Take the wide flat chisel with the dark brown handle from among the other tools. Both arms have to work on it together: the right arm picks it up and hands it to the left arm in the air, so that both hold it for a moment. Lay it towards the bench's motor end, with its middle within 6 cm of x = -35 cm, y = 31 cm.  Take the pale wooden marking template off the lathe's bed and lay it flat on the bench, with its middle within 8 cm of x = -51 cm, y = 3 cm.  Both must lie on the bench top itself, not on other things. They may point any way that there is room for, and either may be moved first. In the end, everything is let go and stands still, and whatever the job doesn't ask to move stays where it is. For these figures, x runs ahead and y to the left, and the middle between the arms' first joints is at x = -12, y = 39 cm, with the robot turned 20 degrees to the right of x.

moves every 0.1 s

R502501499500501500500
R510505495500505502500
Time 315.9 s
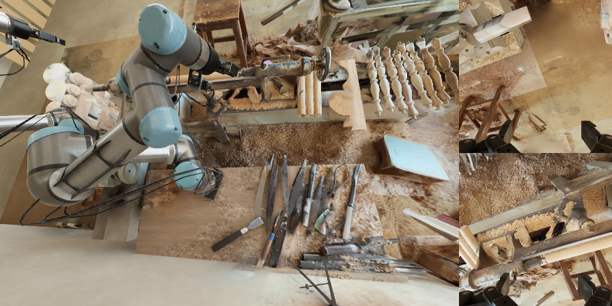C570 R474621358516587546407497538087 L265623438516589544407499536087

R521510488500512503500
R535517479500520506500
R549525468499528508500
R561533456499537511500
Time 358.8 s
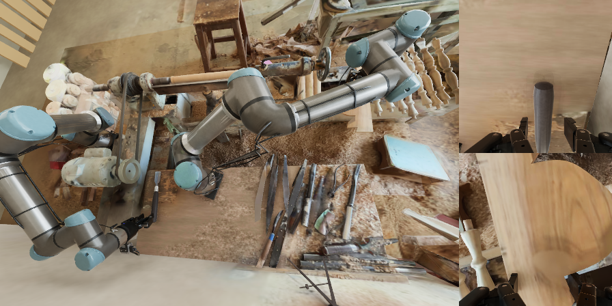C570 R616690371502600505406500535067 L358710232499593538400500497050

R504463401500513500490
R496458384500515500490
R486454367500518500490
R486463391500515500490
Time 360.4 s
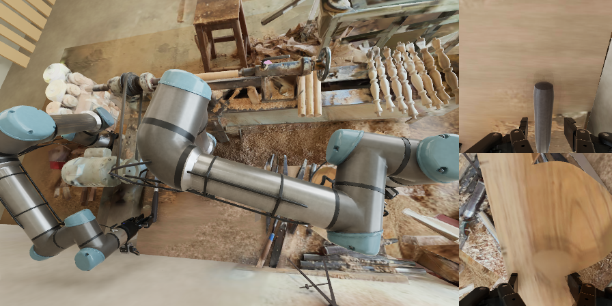C570 R577659264505600503442501581066 L358710232499593538400500497050

R404501434500519500490
R388507435500522500490
R407508449500519500490
R394515453500521500490
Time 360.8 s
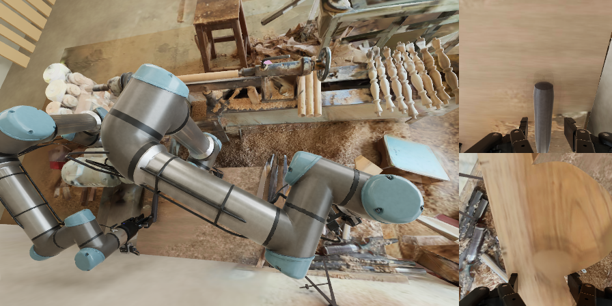C570 R556659250505600502454501589066 L358710232499593538400500497050

R388522461499522500490
R379531468499524500490
R404527478500519500490
R406533486500520500490
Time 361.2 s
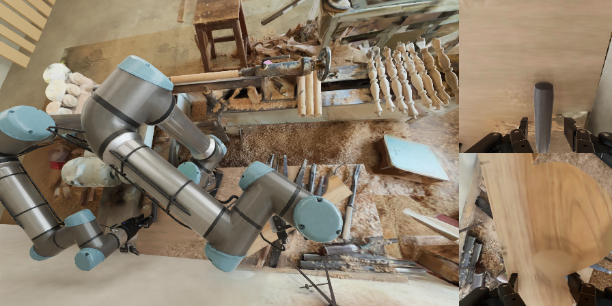C570 R528664240506600500472502596066 L358710232499593538400500497050

R412536493500519500490
R415541498500519500490
R420542502500518500490
R431541505500516500490
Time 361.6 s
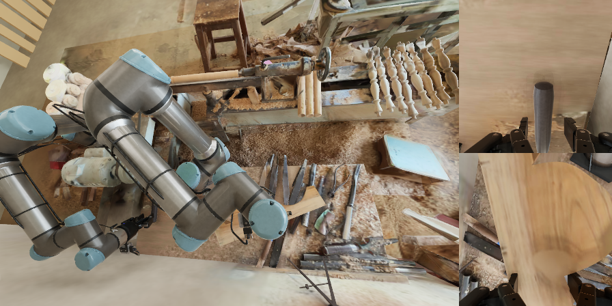C570 R507673238506600499487502599066 L358710232499593538400500497050

R445536506500514501490
R461528506500510501490
R475519504500507501490
R486511503500504500490
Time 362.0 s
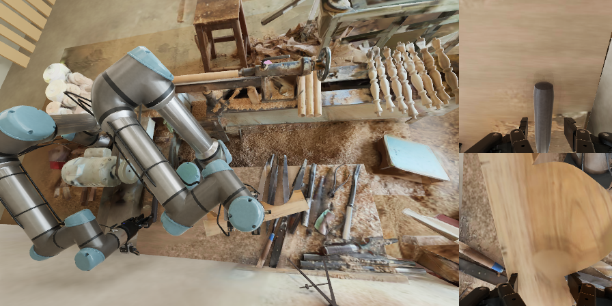C570 R497679239505600498496502600066 L358710232499593538400500497050

R493507501
R496504500
R498503500
R499502500
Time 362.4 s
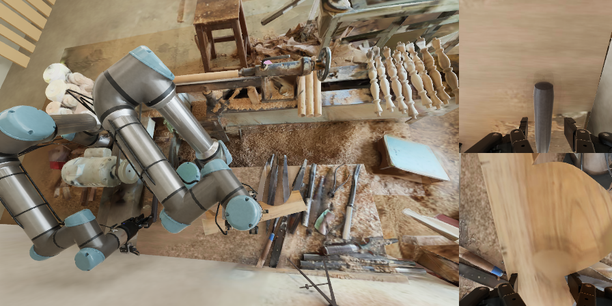C570 R495681239505600498497502600066 L358710232499593538400500497050

hold
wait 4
R499501498
R495505491500501500490
R487510480500503500490
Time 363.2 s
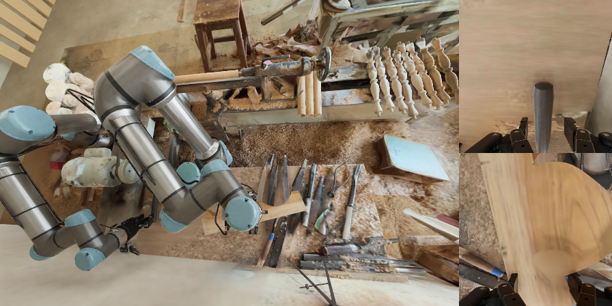C570 R495681239506600498498502600066 L358710232499593538400500497050

R478518467500505501490
R467525456500507501490
R455531447500509501490
R442537441500510501490
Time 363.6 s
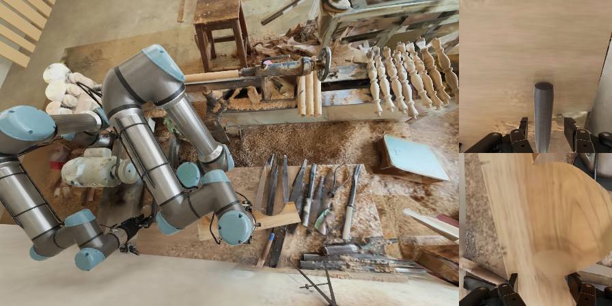C570 R488687229505600498503502600066 L358710232499593538400500497050

R430541439501512500490
R419545442501513500490
R411547447501514500490
R406548456500514500490
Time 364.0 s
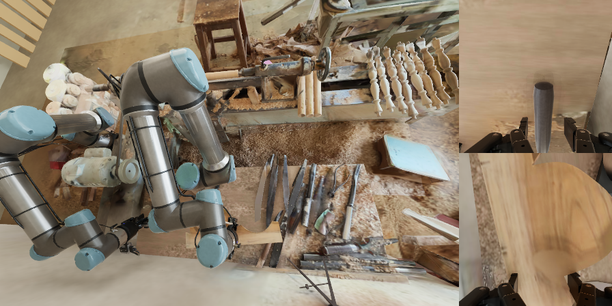C570 R470697214504600498514502599066 L358710232499593538400500497050

R403547465500514500490
R404546476500513500490
R408543486500513500490
R415540494500512500490
